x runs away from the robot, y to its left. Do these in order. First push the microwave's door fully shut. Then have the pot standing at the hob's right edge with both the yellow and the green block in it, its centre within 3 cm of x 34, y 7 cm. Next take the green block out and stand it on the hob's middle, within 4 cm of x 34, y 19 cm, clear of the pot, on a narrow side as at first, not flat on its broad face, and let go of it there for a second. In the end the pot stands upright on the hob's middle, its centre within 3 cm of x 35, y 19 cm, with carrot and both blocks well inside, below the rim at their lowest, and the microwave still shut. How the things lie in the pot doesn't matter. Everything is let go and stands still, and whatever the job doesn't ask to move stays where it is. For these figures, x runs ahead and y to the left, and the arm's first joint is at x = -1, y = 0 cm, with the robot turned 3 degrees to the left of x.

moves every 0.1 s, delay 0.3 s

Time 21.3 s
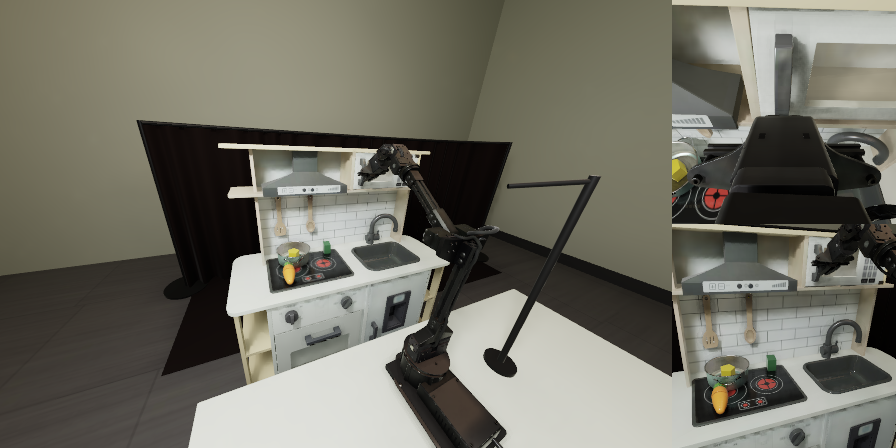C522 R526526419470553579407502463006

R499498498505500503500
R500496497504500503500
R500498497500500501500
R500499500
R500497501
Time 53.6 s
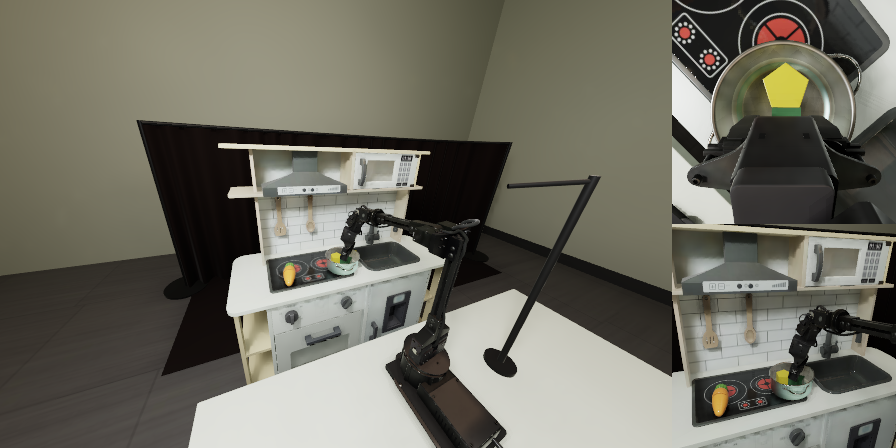C522 R511592400477597509466501406039

R501499501500500501487
R501498500500500501465
R501499500500500500472
R501499500500500500474
R501500501500500500474
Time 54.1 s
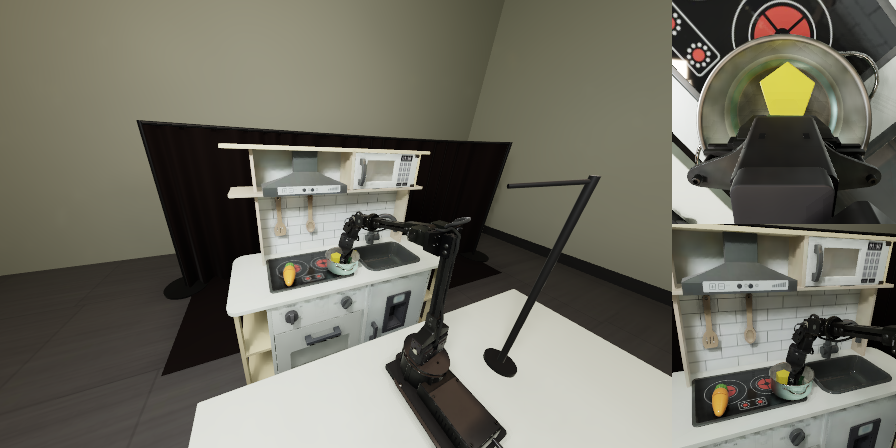C522 R511596400481598507467500406027

R501500501500500500474
R501489500
R501478499501500499490
R501469499
R500461500
R500465499
R500470500
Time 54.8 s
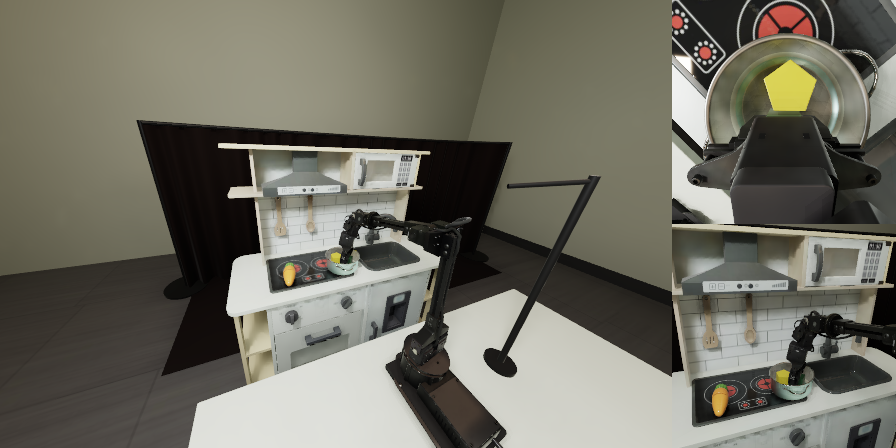C522 R511593400482598505467499406026

R500479500
R500487500
R500497501
R500501502500501501490
R500502501
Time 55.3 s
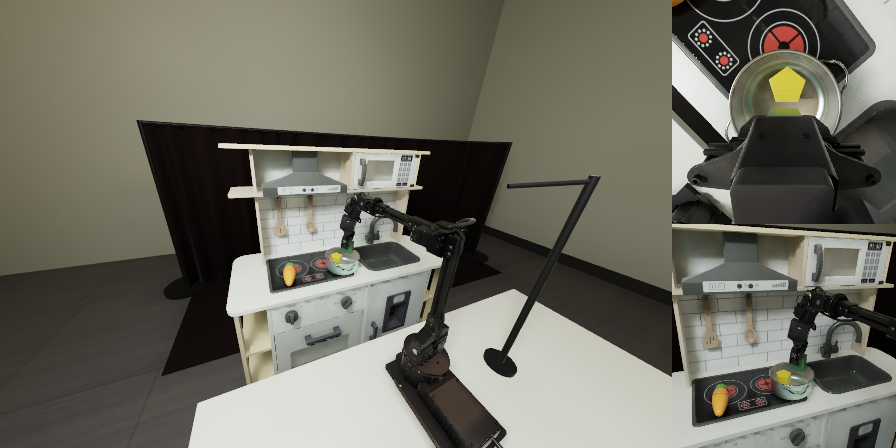C522 R511580400481598507467500406026

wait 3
R491501499
R483501498500501499490
R466501493500502498490
R455501490500502498490
R447502488500501499490
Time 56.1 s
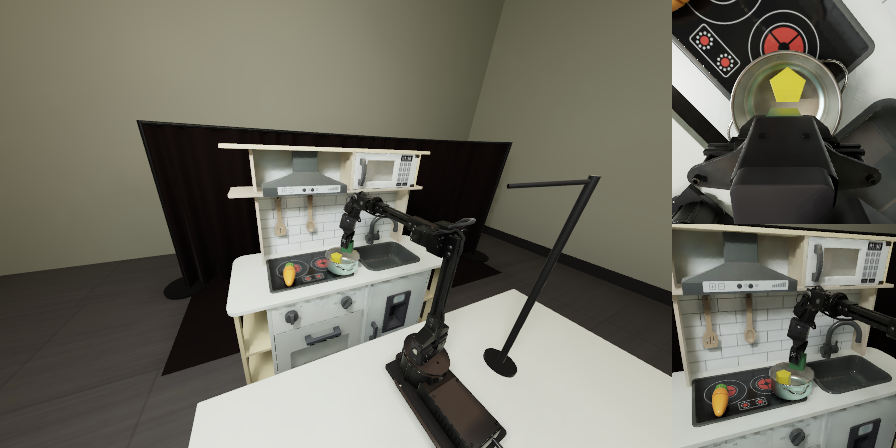C522 R510579399481598507464499407026

R445503487500502499490
R453517488499501499490
R462531490500500499490
R480537495500499499490
R493534496499497499490
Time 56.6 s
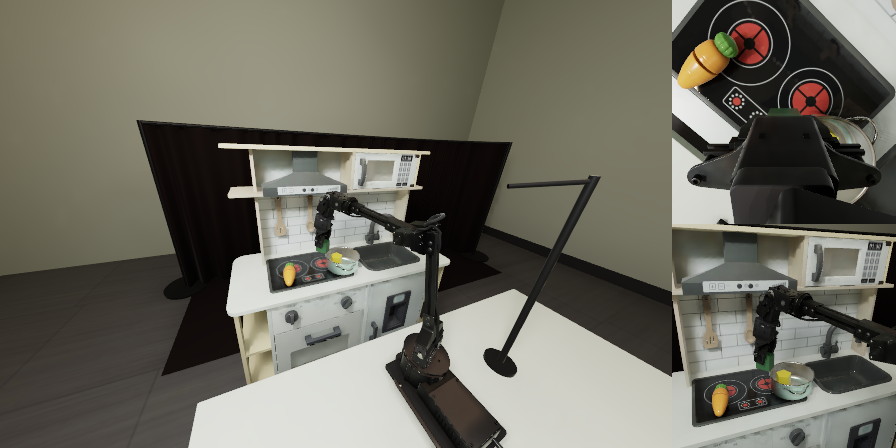C522 R488579396482598509457500410026

R500528497
R500522499
R500516499
R500514499
R500505499500499501514
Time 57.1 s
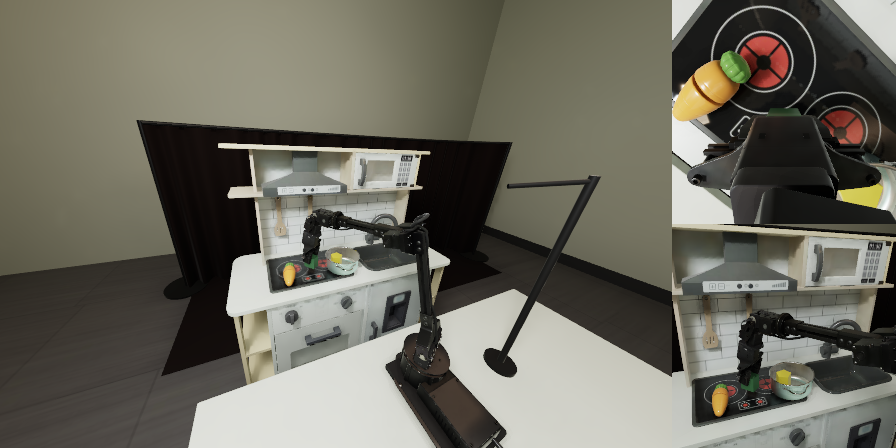C522 R481593394482598510456501410026

R501497500500500501514
R501496500500500501517
R501499500500500501507
hold
hold
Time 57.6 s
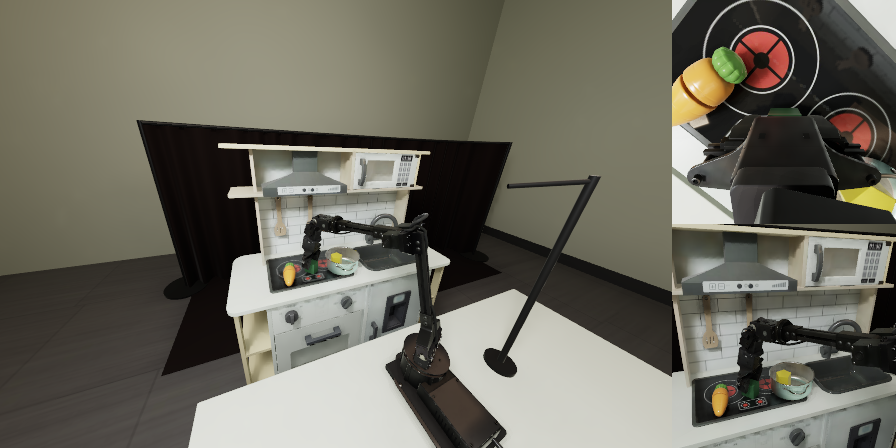C522 R481596394482598510456501410039

hold
hold
R500495500499500498500
R500491500498500495500
R500487500498500494500
R499485501499500495500
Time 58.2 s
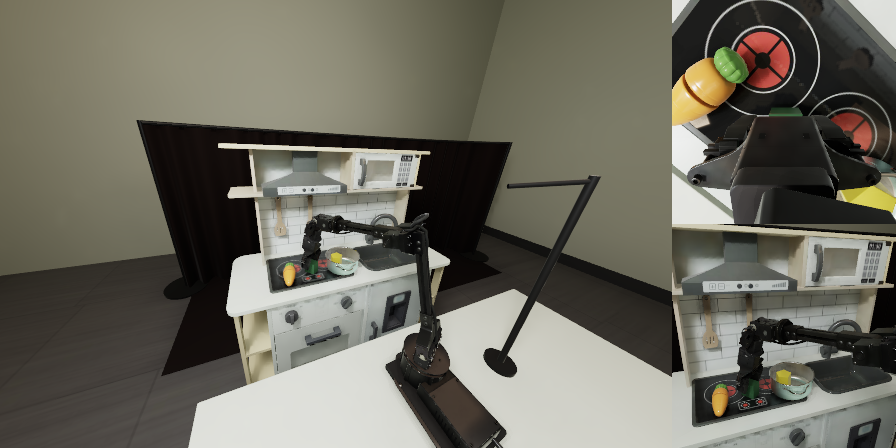C522 R481596394482598509456500410043

R499490500499499496500
R498494499499499497500
R499497500499500499500
hold
hold
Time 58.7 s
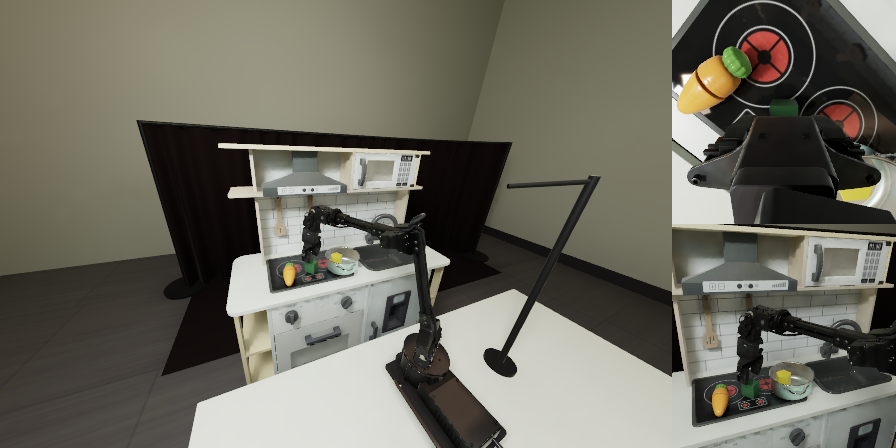C522 R482590394487599506457500410043

hold
hold
hold
hold
hold
R500505500501499501500
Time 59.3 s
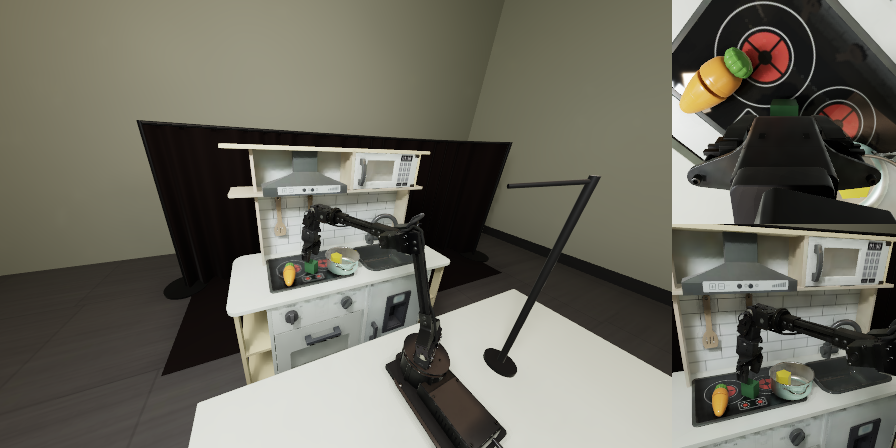C522 R482589394487599506457500410044

R501510500502498501500
R501513499
R502518497
R501513498500499500500
R500509498
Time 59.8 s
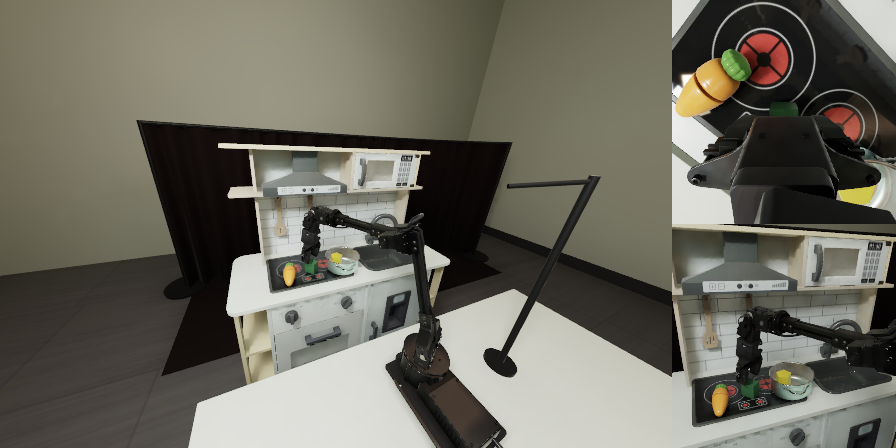C522 R481591394487599507456500410044

R500505499500499500486
R500503498499500500486
R500502499499500500461
R500501499500499500468
R500500500500499500474
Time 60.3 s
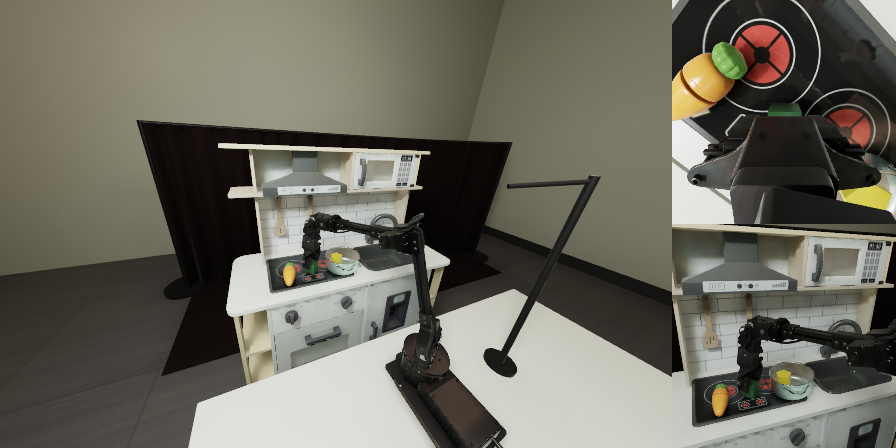C522 R482596394487599507456500410035

R500500500500500500474
R501501500500500500474
R501491499501499500490
R500480499
R501468499
R500458500502500502490
R515459503502507502490
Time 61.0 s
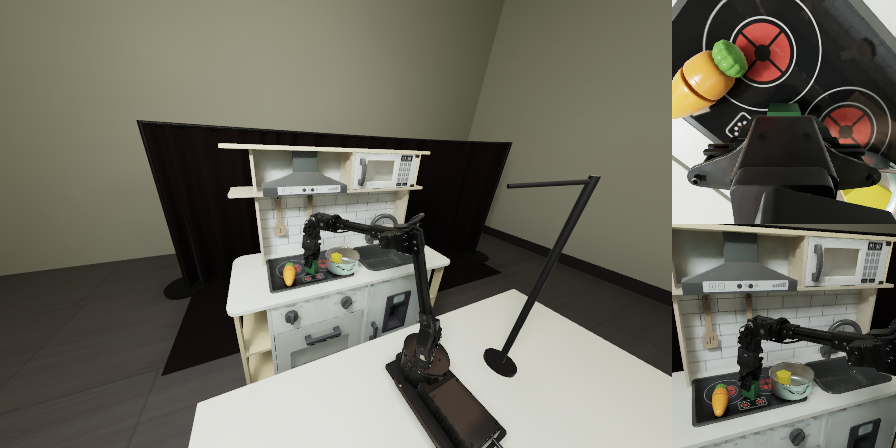C522 R482595394488599505457500410026

R529462506502513501490
R542480507502519501490
R551496509503524502490
R552502507502523501490
R548499506502521501490
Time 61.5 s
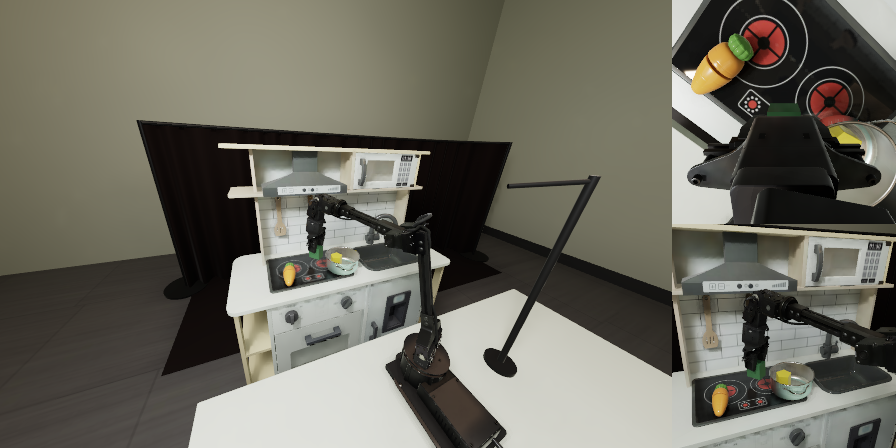C522 R488579393489599506450500413026

R539497505502517501490
R533498504502514501490
R522499503502510501490
R517499503502508501490
R508499501501504501490
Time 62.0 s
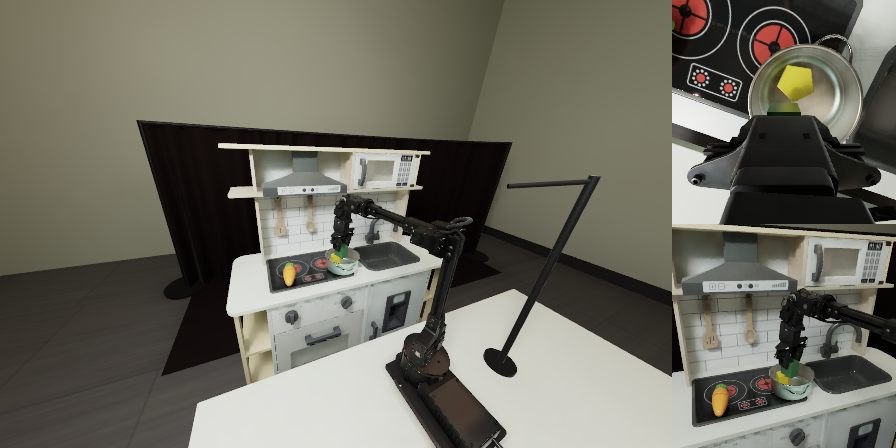C522 R508580395491599510425500434026

R502499500499501501490
hold
R502501501
R502501500
R502500501
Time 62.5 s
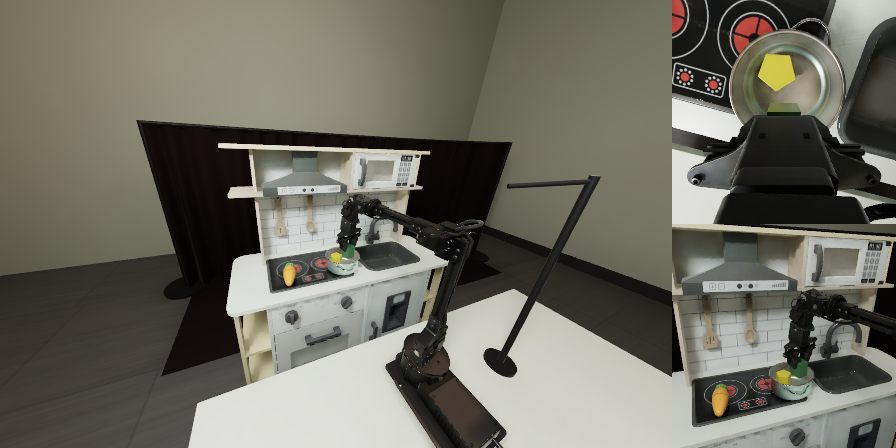C522 R512580395492599512421500439026

hold
R502501501
R502500501
R502500501
R502500501
R502500501
R502500501
R502500501
R502500500
R502500500
R502500501
R502500501
R502500501
R502500501
R502500500
R502500501
R502500501
R502501500
R502500500
R502500501
R502500501
R503509502501502500490
R504518502502503500490
R499528500501501499490
R494532499
R492528499
R491525499
R494518499
R497515499
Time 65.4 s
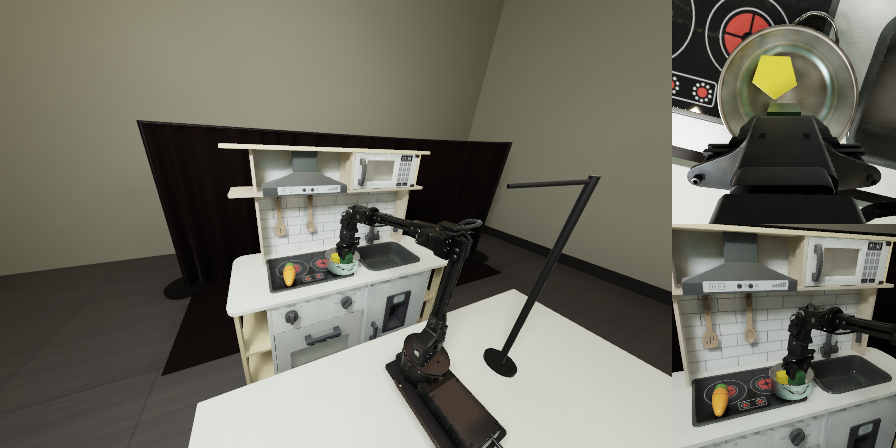C522 R511590396491599513420501440026

R499509499500500499514
R500505500500500499507
R500505499499500500505
R500503499
R501502500
